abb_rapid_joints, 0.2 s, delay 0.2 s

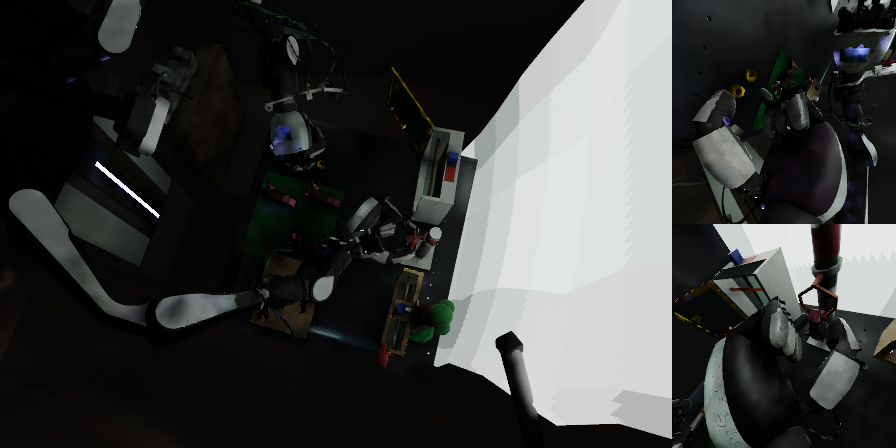R joints -31 -96 103 -49 38 -109, 611 16 85, 91 1 -41, 1 -100 0, 30, tips 19 100 73, 20 45 78, 16 74 8, 35 72 0, 52 73 -14. L joints 54 -41 46 46 -36 70, 345 177 42, 2 0 -100, 32 -95 1, 39, tips 33 -101 70, 30 -35 71, 21 -72 11, 36 -69 -3, 50 -67 -14. Camera 531 -268 1162, -7 25 -97, 97 26 0
T_ROB_R: MoveAbsJ [-31.0,-95.8,103.4,-49.4,38.1,-108.6], vmax, fine, tool0;
T_ROB_R: g_MoveTo 30.0;
T_ROB_R: Set_thumb [18.9,99.9,73.1];
T_ROB_R: Set_index [20.0,45.0,77.6];
T_ROB_R: Set_middle [15.9,74.3,8.5];
T_ROB_R: Set_ring [35.2,72.4,-0.4];
T_ROB_R: Set_little [51.5,73.1,-14.1];
T_ROB_L: MoveAbsJ [54.1,-41.1,46.5,45.7,-36.3,70.5], vmax, fine, tool0;
T_ROB_L: g_MoveTo 39.1;
T_ROB_L: Set_thumb [32.6,-101.1,69.7];
T_ROB_L: Set_index [30.2,-34.9,71.4];
T_ROB_L: Set_middle [20.5,-71.8,11.5];
T_ROB_L: Set_ring [35.6,-69.5,-3.0];
T_ROB_L: Set_little [50.1,-67.5,-14.4];

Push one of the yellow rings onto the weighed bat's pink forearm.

T_ROB_R: MoveAbsJ [-31.2,-95.7,103.2,-49.4,37.9,-108.3], vmax, fine, tool0;
T_ROB_R: g_MoveTo 36.4;
T_ROB_R: Set_thumb [19.0,99.5,73.0];
T_ROB_R: Set_index [20.0,45.9,77.3];
T_ROB_L: MoveAbsJ [57.4,-45.5,49.1,42.4,-36.9,74.6], vmax, fine, tool0;
T_ROB_L: g_MoveTo 30.2;
T_ROB_L: Set_thumb [32.7,-98.2,69.1];
T_ROB_L: Set_index [30.3,-37.5,70.7];
